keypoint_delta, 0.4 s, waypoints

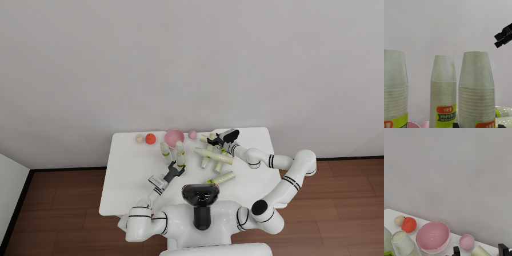R 105 1069 593, -48 57 66, 85 11 52, 59. L -98 1244 499, 60 0 80, 80 0 -60, 59. Camera 1406, -1 85 52, 100 2 0

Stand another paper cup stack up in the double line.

R500500500496499498504501502 L464499443505509496498506502
